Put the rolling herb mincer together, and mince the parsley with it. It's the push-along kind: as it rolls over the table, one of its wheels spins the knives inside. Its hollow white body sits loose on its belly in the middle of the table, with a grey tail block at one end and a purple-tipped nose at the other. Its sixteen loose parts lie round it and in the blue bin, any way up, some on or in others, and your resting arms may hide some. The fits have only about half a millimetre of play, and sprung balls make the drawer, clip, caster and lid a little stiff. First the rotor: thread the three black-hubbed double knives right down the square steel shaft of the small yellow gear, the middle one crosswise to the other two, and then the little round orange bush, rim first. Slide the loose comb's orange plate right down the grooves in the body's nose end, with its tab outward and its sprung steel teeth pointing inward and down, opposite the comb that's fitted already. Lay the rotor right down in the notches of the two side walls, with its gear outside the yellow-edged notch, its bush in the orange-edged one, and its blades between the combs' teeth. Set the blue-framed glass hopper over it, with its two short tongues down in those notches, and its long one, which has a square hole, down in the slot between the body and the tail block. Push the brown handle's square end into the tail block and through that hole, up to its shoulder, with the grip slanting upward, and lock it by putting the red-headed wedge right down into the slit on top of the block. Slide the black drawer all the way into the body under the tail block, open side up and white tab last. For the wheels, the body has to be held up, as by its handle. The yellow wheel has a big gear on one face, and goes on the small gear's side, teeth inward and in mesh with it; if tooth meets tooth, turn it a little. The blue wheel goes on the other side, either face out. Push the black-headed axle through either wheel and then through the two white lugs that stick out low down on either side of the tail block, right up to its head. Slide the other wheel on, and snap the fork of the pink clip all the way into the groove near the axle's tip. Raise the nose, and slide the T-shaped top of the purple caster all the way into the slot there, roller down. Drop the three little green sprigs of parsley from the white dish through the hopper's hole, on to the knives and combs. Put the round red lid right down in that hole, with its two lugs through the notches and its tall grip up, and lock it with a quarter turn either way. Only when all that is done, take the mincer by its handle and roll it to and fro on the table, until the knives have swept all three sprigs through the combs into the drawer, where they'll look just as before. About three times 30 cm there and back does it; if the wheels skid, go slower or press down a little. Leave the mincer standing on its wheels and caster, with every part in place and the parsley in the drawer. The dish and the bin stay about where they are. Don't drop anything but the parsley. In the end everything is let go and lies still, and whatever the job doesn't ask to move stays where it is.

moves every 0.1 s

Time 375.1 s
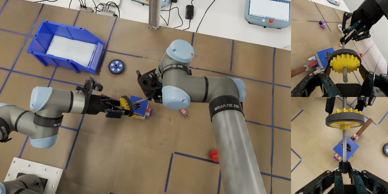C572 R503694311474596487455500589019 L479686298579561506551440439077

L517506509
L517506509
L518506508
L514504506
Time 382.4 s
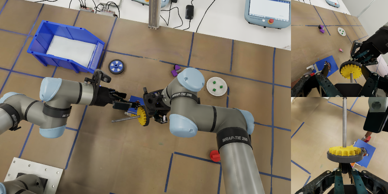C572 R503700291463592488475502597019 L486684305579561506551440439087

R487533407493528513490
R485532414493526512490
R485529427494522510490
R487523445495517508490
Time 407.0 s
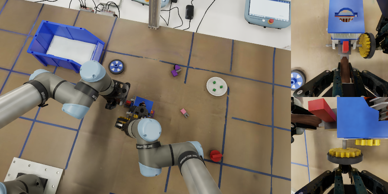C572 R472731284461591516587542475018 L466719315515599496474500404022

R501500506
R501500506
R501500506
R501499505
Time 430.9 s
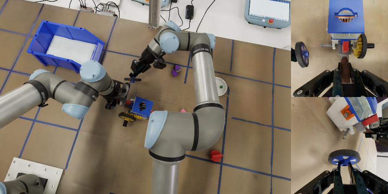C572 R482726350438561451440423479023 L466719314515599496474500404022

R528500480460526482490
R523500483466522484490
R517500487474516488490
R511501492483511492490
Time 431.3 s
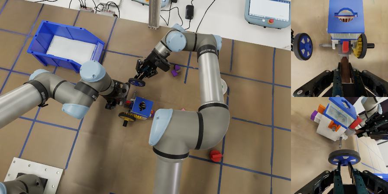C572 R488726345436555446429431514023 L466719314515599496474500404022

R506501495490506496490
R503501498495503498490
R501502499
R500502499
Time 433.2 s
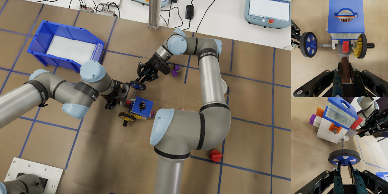C572 R488729342435553445428434521023 L466719314515599496474500404022

R497501495
R498500495
R498500495
R498500495
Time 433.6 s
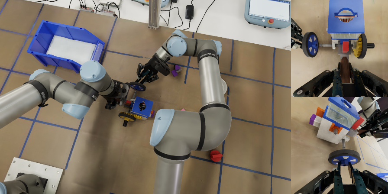C572 R488730341435553445428434521023 L466719314515599496474500404022

R497500495
R497499495
R497499495
R497499494
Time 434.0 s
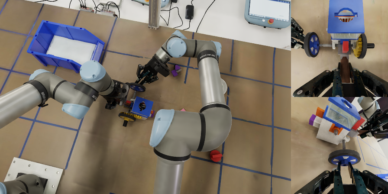C572 R488730340435553445428434521023 L466719314515599496474500404022

R497499494
R498499494
R498498495
R498498496
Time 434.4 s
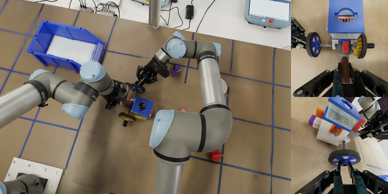C572 R487731339435553445428434521023 L466719314515599496474500404022

R498498496
R498498496
R498498496
R498498496
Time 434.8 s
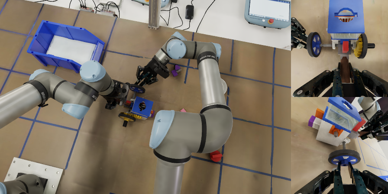C572 R487730338435553445428434521023 L466719314515599496474500404022

R498498496
R498499496
R497499496
R497499495
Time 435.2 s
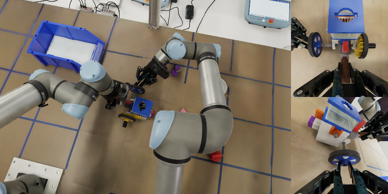C572 R487730338435553445428434521023 L466719314515599496474500404022

R497499495
R498499495
R498499495
R498498496
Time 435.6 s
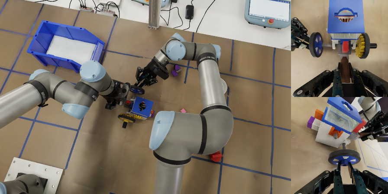C572 R487730337435553445428434521023 L466719314515599496474500404022

R498498497
R498498497
R499499498
R499499498
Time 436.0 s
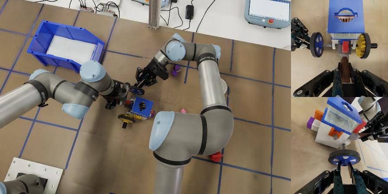C572 R487730336435553445428434521023 L466719314515599496474500404022

hold
hold
hold
hold
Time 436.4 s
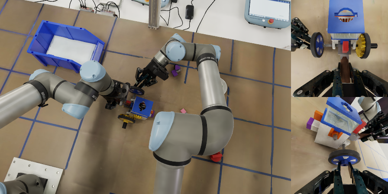C572 R486730336435553445428434521023 L466719314515599496474500404022

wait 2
R499500497
R498500494
R498500493
R497500492
R497500491
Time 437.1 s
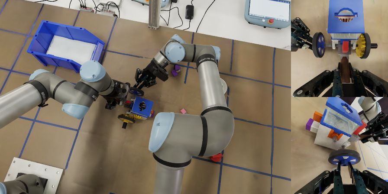C572 R486730334435553445428434521023 L466719314515599496474500404022

R497500491
R498500493
R498500493
R498500493
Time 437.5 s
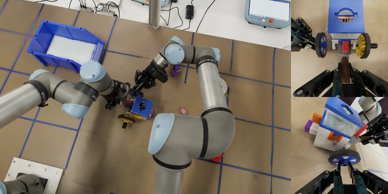C572 R485730332435553445428434521023 L466719314515599496474500404022

R498500493
R498500494
R498500494
R498500495
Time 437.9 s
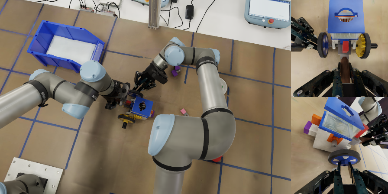C572 R485730331435553445428434521023 L466719314515599496474500404022

R498500495
R498500495
R498500496
R498500496
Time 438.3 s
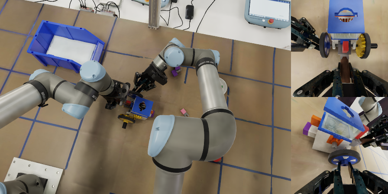C572 R484730330435553445428434521023 L466719314515599496474500404022

R499500496
R499500496
R499500497
R499500497
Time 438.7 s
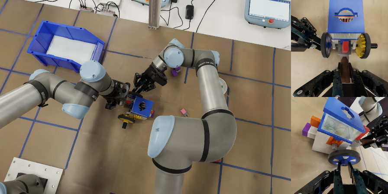C572 R484730329435553445428434521023 L466719314515599496474500404022

R499500497
R499500497
R499500497
R499500497
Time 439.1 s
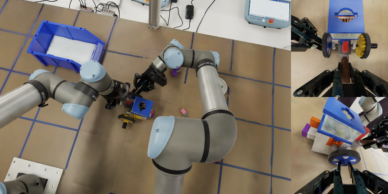C572 R484730328435553445428434521023 L466719314515599496474500404022

R499500497
R499500498
hold
hold
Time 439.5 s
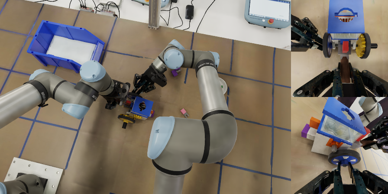C572 R484730327435553445428434521023 L466719314515599496474500404022

hold
hold
R500500500499500500519
R500500500499500500519
R500500500499500500519
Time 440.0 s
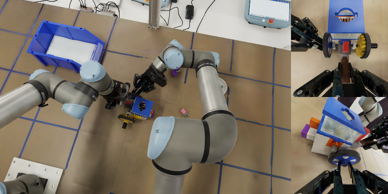C572 R484730327435553445428434521026 L466719314515599496474500404022

R500500500499500500519
R500501501500500500512
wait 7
R504497503
R508494506
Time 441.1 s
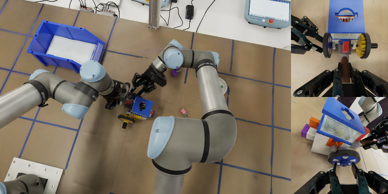C572 R484730328435553445428434521042 L466719315515599496474500404022

R510492508
R513490510
R514489511
R513490510
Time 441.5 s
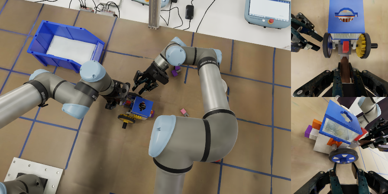C572 R486728330435553445428434521042 L466719315515599496474500404022

R514489511
R515489512
R514489511
R511492508
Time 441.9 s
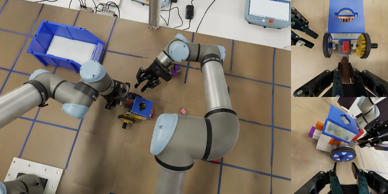C572 R489725333435553445428434521042 L466719315515599496474500404022

R507495505
R504497503
R503499501
R502499500
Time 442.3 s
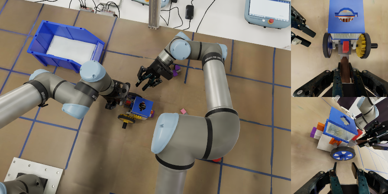C572 R491724334435553445428434521042 L466719315515599496474500404022

hold
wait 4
R500498500501499500500
R502493498503498501500
R504484495507496503500
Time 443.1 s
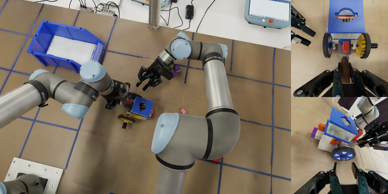C572 R491724333435553445428434521042 L466719315515599496474500404022

R507473490512494506500
R511462485517491508500
R514452479522489510500
R516444473527486511500
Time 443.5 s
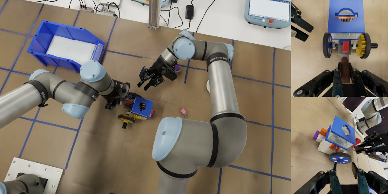C572 R494716330436556448432427507042 L466719315515599496474500404022

R517437466531483512500
R518434458534481513500
R518432451537478513500
R518433444539476513500
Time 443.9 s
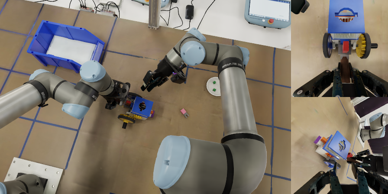C572 R498700321437562454441423476042 L466719315515599496474500404022

R517435437541474513500
R515440431542472512500
R513446427542471511500
R511453423542470510500
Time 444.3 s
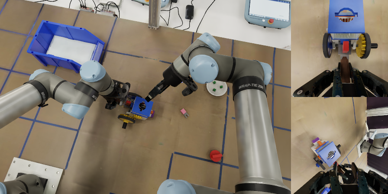C572 R502685305439570463459432439042 L466719314515599496474500404022

R509461422541470509500
R507469422540470507500
R504477424538471506500
R502484427535472504500
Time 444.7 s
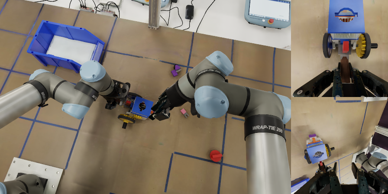C572 R504676287442577473481455412042 L466719314515599496474500404022

R501491432533473503500
R500496439529475502500
R499501446526478501500
R499503455522481500500
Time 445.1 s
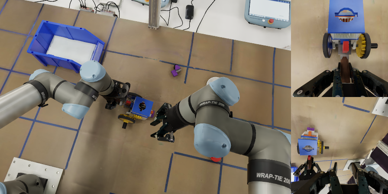C572 R504675272445581481502479402042 L466719314515599496474500404022

R499504464517485500500
R499504474513489499500
R499503483508493500500
R500502490505496500500
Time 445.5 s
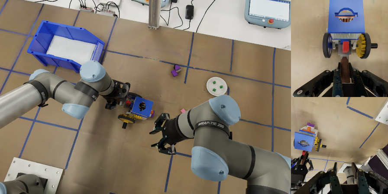C572 R504675265447583486512491401042 L466719314515599496474500404022

R500501495502498500500
R500501498
hold
R499502501501498500500
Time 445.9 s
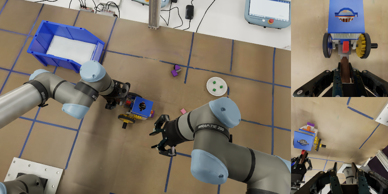C572 R504676264447584486513492401042 L466719314515599496474500404022

R498508506505495500500
R496517513509490500500
R492527521515484499500
R488537528521478499500
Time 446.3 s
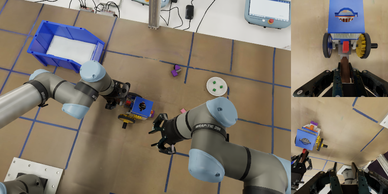C572 R504679267448585488521499402042 L466719314515599496474500404022

R483545534526472499500
R478551537530467499500
R474555537533463499500
R469557535535460498500
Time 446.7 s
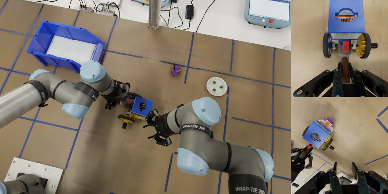C572 R499691275451587496545521413042 L466719314515599496474500404022

R466556532536459498500
R463553527536459497500
R462548521535461497500
R463542516532464497500
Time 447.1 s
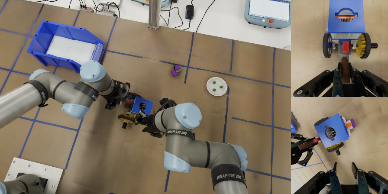C572 R491704282453588506570542443042 L466719314515599496474500404022

R466535511528468497500
R471528507523474498500
R478520504517481498500
R486512501511488499500
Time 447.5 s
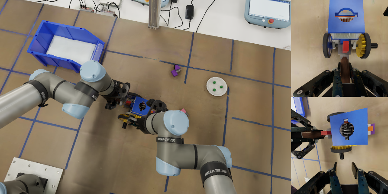C572 R484711284452587513582549470042 L466719314515599496474500404022

R491507500506493499500
R495504500503496500500
R497502500
R498501500
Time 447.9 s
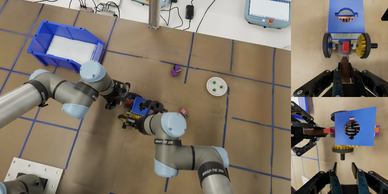C572 R483712285452587514583550475042 L466719314515599496474500404022

hold
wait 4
R498505501
R495509502
R493514503
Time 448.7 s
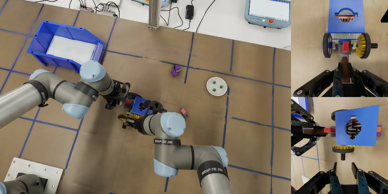C572 R482713285452586514583550476042 L466719314515599496474500404022

R491517503
R490519503
R490520503
R490520503
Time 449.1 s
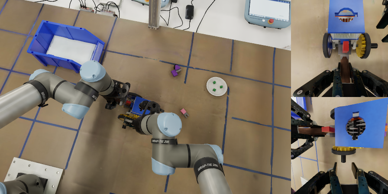C572 R479717285452586514583550476042 L466719314515599496474500404022

R490519502
R492516502
R493514502
R493514502
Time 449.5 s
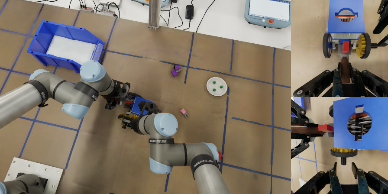C572 R477721286452586514583550476042 L466719314515599496474500404022

R494513502
R494513502
R494512501
R495511501
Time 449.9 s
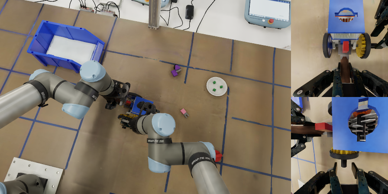C572 R476724286452586514583550476042 L466719314515599496474500404022

R495510501
R496509501
R497507501
R497506501
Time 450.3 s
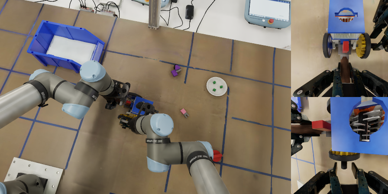C572 R474726287452586514583550476042 L466719314515599496474500404022

R497505501
R497505501
R497505501
R498505502
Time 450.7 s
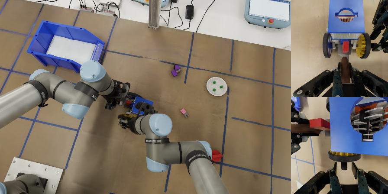C572 R474728287452586514583550476042 L466719314515599496474500404022

R498504502
R498504502
R498503502
R498503502
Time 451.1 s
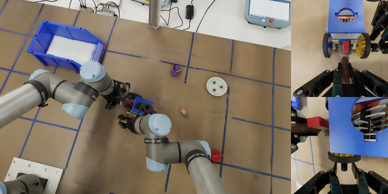C572 R473729287452586514583550476042 L466719314515599496474500404022

R498503502
R499503502
R499503502
R499503502
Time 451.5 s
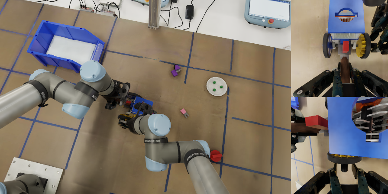C572 R473730287452586514583550476042 L466719314515599496474500404022

R499502502
R499502502
R499502502
R499502502
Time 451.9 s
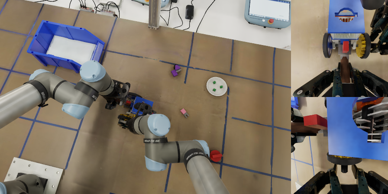C572 R472730287452586514583550476042 L466719314515599496474500404022

R499502501501500500460
R499501501501500500460
R500500501501500500460
hold
